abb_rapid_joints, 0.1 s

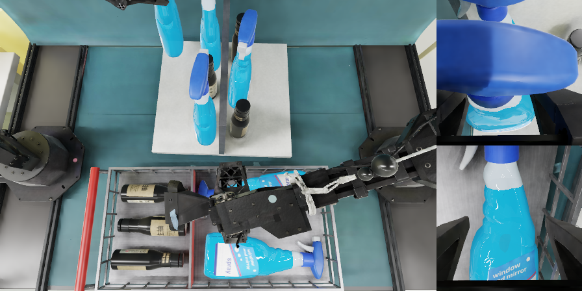R joints 16 27 -11 -10 81 15, -91 -27 114, 21 -7 -98, 98 6 20, 64. L joints 57 -2 6 -45 61 72, 297 119 297, 2 -75 -66, -100 1 -5, 45. Camera -140 5 688, 28 1 -96, 0 -100 0
T_ROB_R: MoveAbsJ [16.1,26.6,-11.0,-10.0,81.3,15.0], vmax, fine, tool0;
T_ROB_R: g_MoveTo 63.6;
T_ROB_L: MoveAbsJ [56.6,-1.7,6.3,-45.1,60.6,71.9], vmax, fine, tool0;
T_ROB_L: g_MoveTo 45.5;

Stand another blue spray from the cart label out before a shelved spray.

T_ROB_L: MoveAbsJ [56.9,2.0,8.9,-48.0,58.3,77.1], vmax, fine, tool0;
T_ROB_L: g_MoveTo 2.4;
